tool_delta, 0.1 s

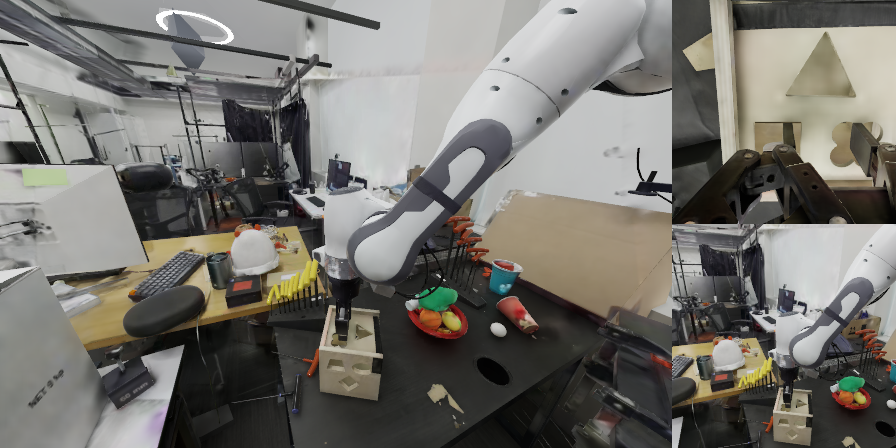R 24 424 398, 2 100 -1, -13 -1 -99, 43. Camera 564, 0 35 94, 100 -1 0

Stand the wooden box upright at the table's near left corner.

R492498515501498501499
